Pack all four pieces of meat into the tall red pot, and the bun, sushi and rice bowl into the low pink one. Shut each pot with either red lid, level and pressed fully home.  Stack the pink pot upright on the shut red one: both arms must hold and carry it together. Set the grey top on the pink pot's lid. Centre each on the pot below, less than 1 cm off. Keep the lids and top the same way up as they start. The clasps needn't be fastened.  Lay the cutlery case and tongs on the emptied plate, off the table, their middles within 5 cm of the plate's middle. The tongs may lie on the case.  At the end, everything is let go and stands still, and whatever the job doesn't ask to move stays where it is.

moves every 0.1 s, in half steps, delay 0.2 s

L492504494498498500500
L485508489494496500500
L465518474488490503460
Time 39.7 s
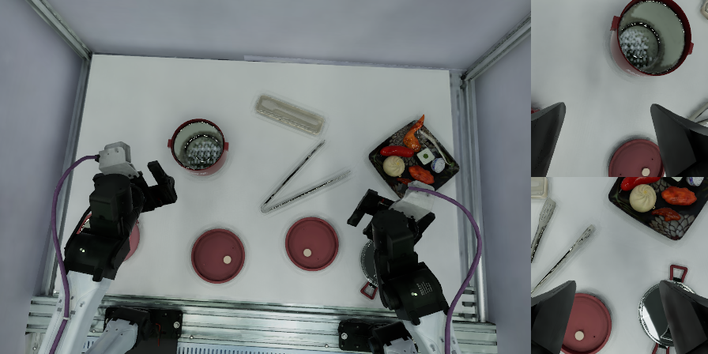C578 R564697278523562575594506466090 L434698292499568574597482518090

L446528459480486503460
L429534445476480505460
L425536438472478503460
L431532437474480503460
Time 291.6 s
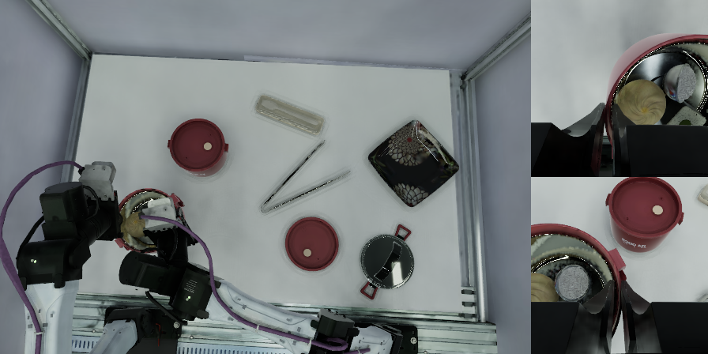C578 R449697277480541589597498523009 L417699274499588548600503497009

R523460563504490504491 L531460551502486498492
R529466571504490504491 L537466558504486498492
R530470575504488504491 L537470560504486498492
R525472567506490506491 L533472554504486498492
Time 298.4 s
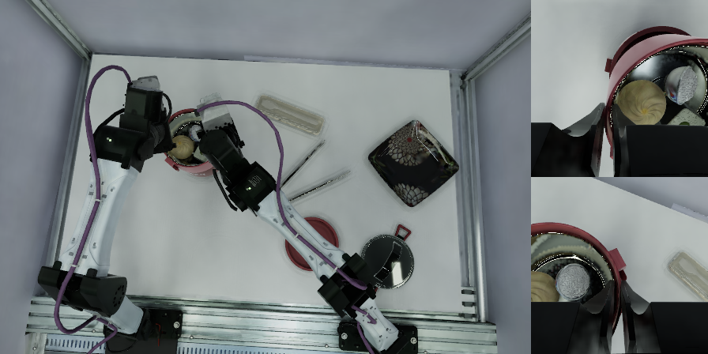C578 R468701328464541584592498540009 L437702319489587547599504516009

R499520516 L501524518502508498492
R501524512 L505528514500508498492
R502528508 L506530510500508496492
R502530506 L508534508500508496492
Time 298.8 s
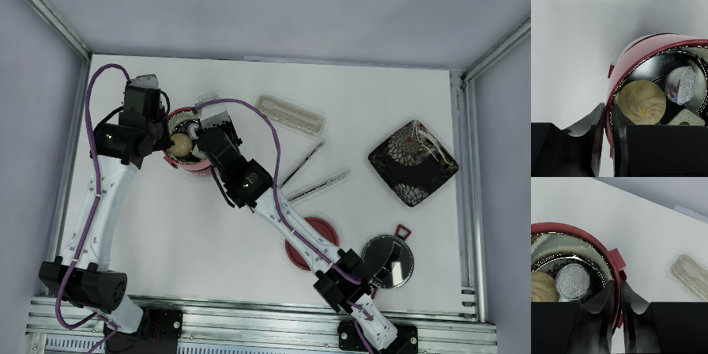C578 R467702330464540584592498540009 L436704321488587548599504517009

R502532506 L508536506500508496492
R502532504 L508534504500508498492
R502528502 L508530504500508498492
R502522502 L506524502500508498492
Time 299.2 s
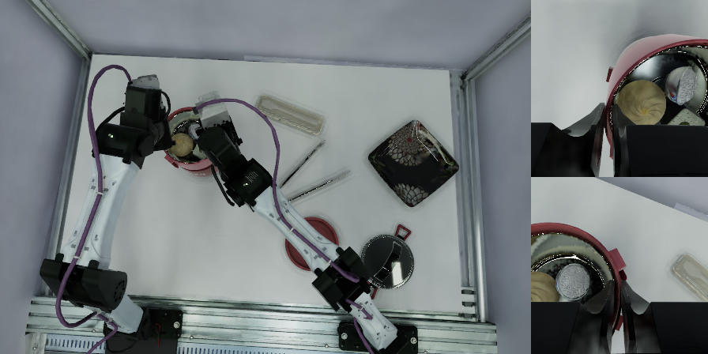C578 R467704330465541584592498539009 L436706321489587548599504516009

R502518502 L506520502500508498492
R502516502 L506516502500506498492
R502514502 L506516502500508498492
R502514502 L506516502500508498492
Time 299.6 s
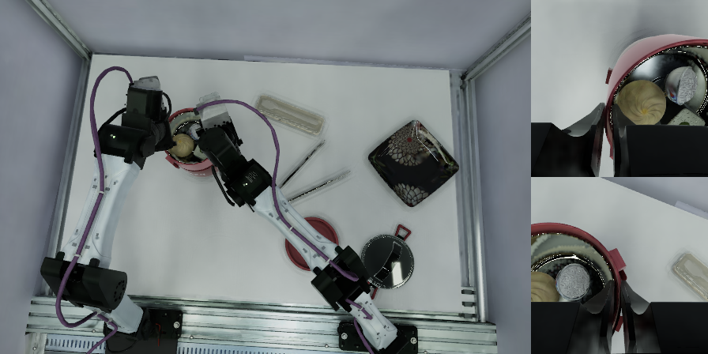C578 R467706330465541584592498539009 L436708322489587548599503516009

R502514502 L506516500500508498492
R502514502 L506516500500508498492
R502514502 L506516500500508498492
R502514500 L506516500500508498492
R502512500 L506514500500508498492
R502512500 L508514500500508498492
R502510498 L506514498498506498492
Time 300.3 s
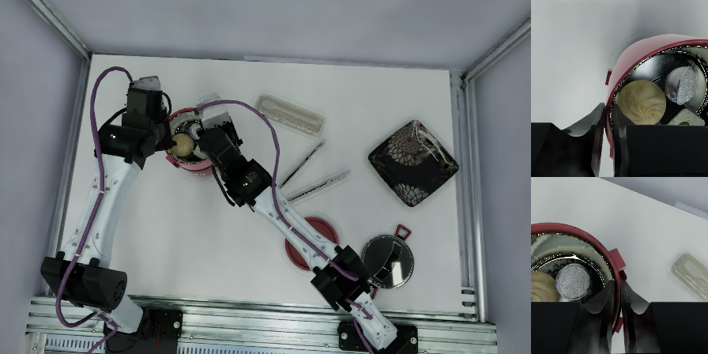C578 R467706331465540585592498539009 L436708322489587548599503516009

R502510498 L506514498498506498492
R502510498 L506514498498506498492
R504510498 L506514498498506498492
R502510498 L506514498498506498492
R502510498 L506514498498506498492
R502510498 L506512498498506498492
R502508498 L504508498
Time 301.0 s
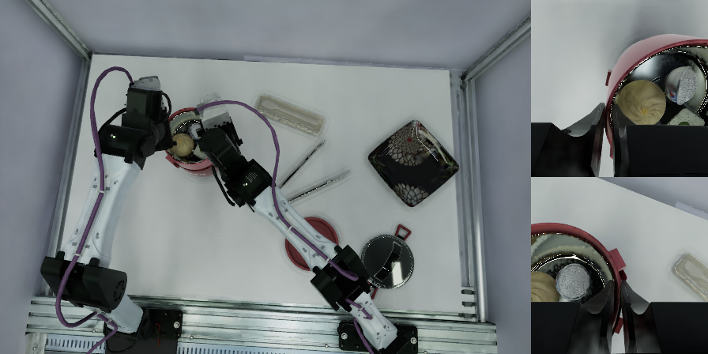C578 R467706331465540585592498539009 L436708322490587548599503516009

R500508498 L504508496
R500508498 L504508494
R500508498 L504508494
R500508498 L504508494
R500508496 L504508494
R500508498 L502506494
R500508496 L502508494
R500506498 L502508494
R500508498 L504508494
R500508496496500502522 L504506494
R500508496496500502522 L502506494
R500508496496500502520 L502506494
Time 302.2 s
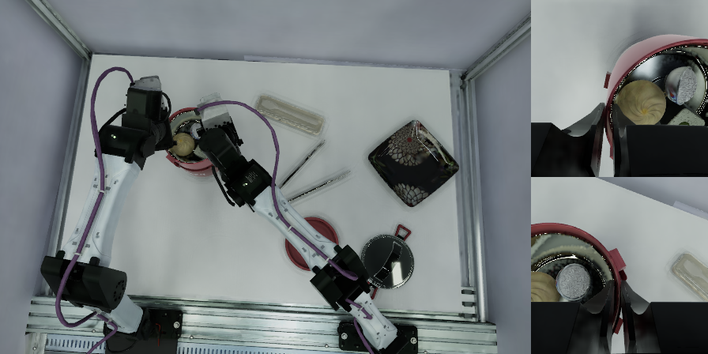C578 R467707331466540585592498538009 L436709323491587549599502515009

R502510494 L498504496
R502512494496498496500 L494502496
R504514494496498494500 L492502498500500506492
R504514494496498494500 L492502498500500506492
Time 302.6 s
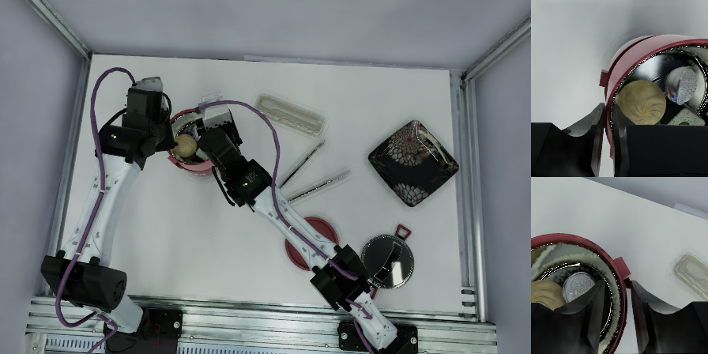C578 R467706331466538586593501537029 L438709322493587548599500514009

R504508494496498494500 L492502498500500506492
R504504492496498494500 L492502498500500506492
R504486492498498496500 L492502498500500506522
R502468492500496498500 L492502498500500506522
R504444490 L492494498500500506519
R506418490502496500500 L494486496
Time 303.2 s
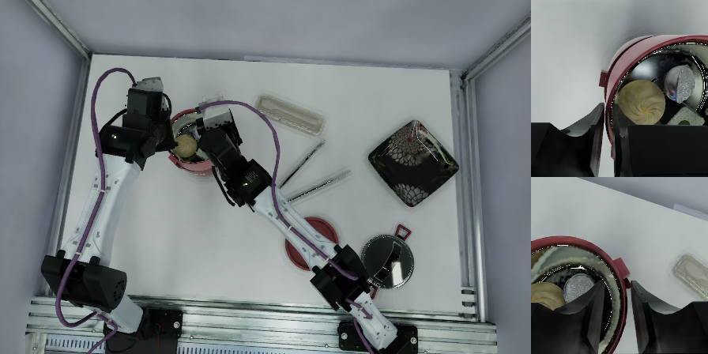C578 R467705332466538586593500536029 L438710322493587548599500514019

R523408479 L494468496
R542416468496496494500 L494452496
R570438451487496489500 L496432496
R587440440485496487500 L498428494
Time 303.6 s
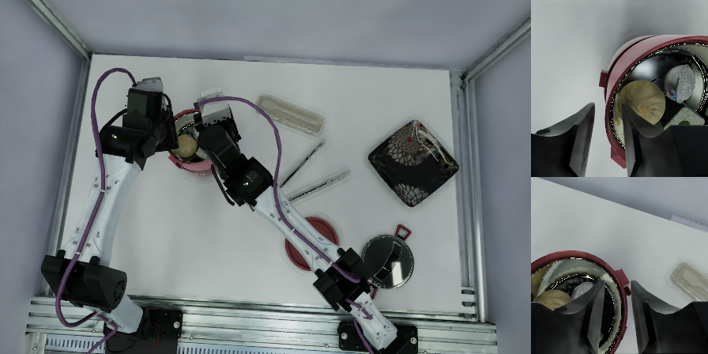C578 R467698332466535587593502536029 L438709322494587548599500514030

R587444436487496489500 L497444488494502506500
R585450434488494491540 L507464478490504506500
R581464432488492491540 L517478471488506507500
R583478428485492489540 L524484467488510509500
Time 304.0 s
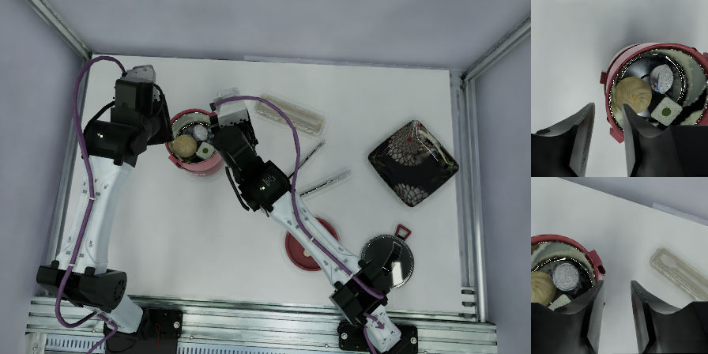C578 R478693327470540587594499533035 L438696324494585553599498513030

R565484439487492489523 L521488475490508506500
R565480439490492491518 L531488472494512506509
R567480437490492492508 L540490466498514506509
R581486428488492491500 L554488457498518506507
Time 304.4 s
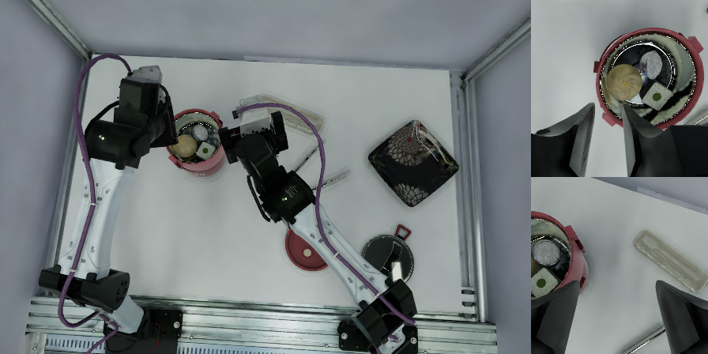C578 R490691321473545585595498531085 L442693320496586551600499509030

R565478443492492492500 L544486460500516506500
R567474443492492492500 L546478458504518506500
R567480439492492492500 L548480454506518506500
R579494428487492489500 L562484449508524506500
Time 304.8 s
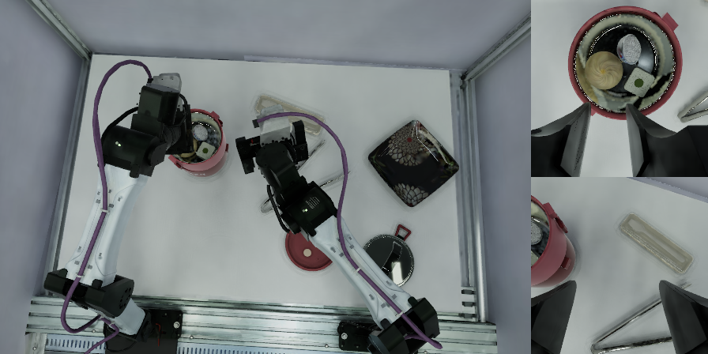C578 R500691315475548584596498530089 L451693316500586551600499501038

R565492437488492491500 L552486461508520506500
R567488437490492491500 L550492465510520506500
R569492435488492491500 L549498470510518506500
R580504426485494489500 L558508461510522506500
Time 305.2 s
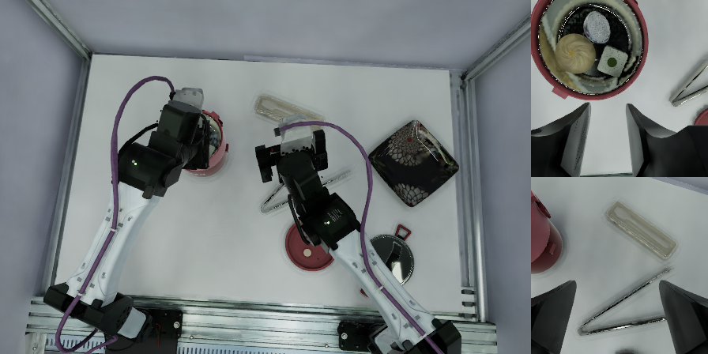C578 R510689310477550584596498528089 L461692308506585552599499490038

R565500437486494491500 L549500470510520506500
R565498435488494491500 L549506472512520503500
R565500433486494491500 L547510476512518501500
R578510424482496491500 L556524467512520503500
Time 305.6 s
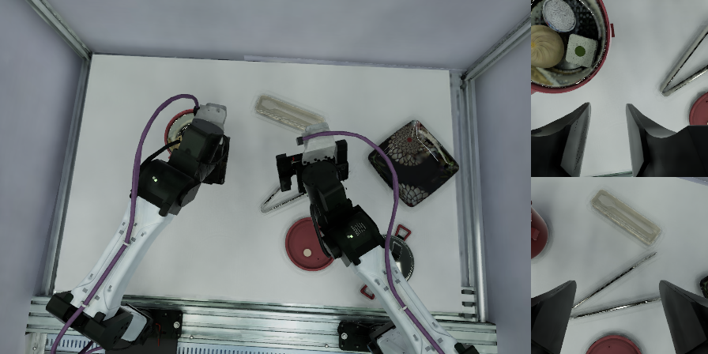C578 R521688304480551583597497525089 L471694302511585552598499479038

R565508435484494491500 L547514476510518504500
R565506433484496493500 L549518478512518501500
R565510429484496491500 L547520482514516501500
R576516422480498491500 L555532473514520501500
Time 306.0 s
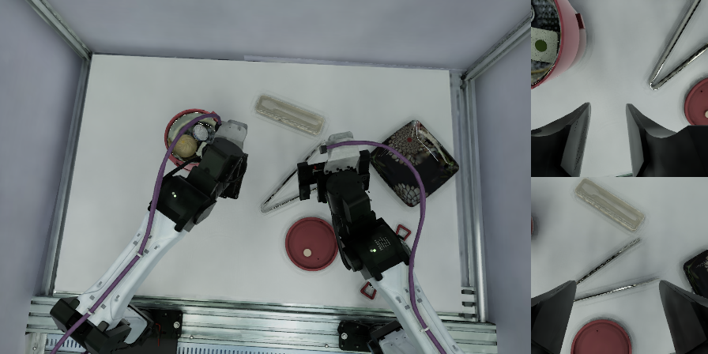C578 R531686299484553583598497521089 L479699296517584552595499470038

R563514431482498491500 L547522478512518501500
R563510431482498493500 L551520479514518499500
R563516429482500493500 L551520483514516499500
R574522420478502493500 L559530475514518499500
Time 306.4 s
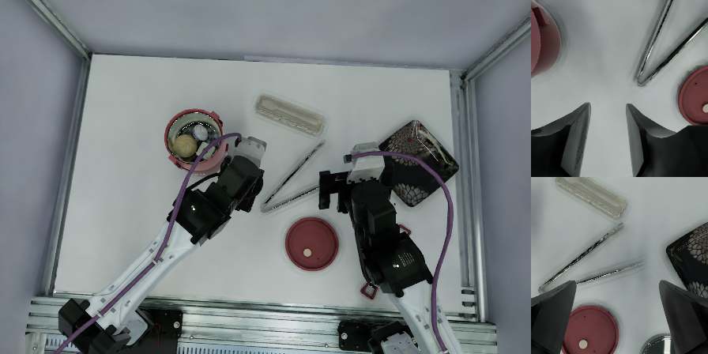C578 R542685293489556582599497515089 L487706291522583551592500461038

R563520429480500493500 L551522479512516499500
R559516429480500495500 L551526479512516499500
R559518427480502495500 L551530483514516499500
R570524420476506497500 L559540477512518499500
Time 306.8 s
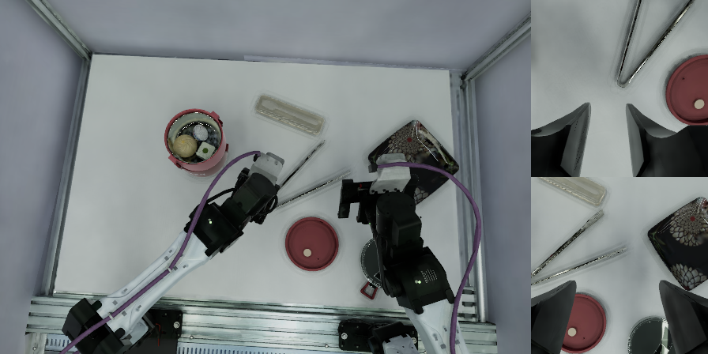C578 R553685287495558581600497508089 L496711285528581551588499453038

R557522429478504497500 L551536479510516502500
R555520427478504497500 L553538483510514502500
R554522425478506499500 L553548483510514502500
R566526419476510499500 L561562475508518504500
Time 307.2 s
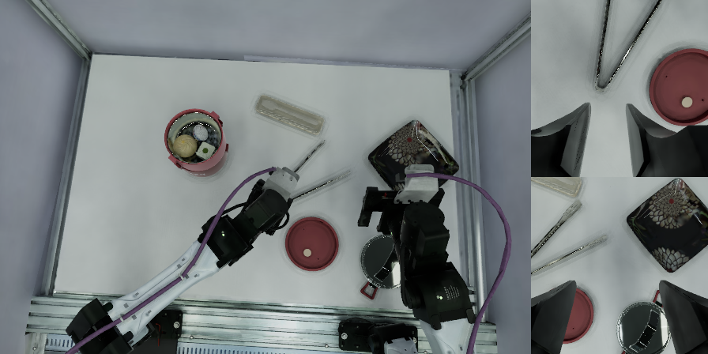C578 R564684281503560580600498499089 L504715280535578551584498445038

R551524427478506499500 L547554480506514506500
R547522428478508501500 L543546486508512506500
R547524428478508501500 L538538490508510504500
R558526423476514503500 L539542486508510504500
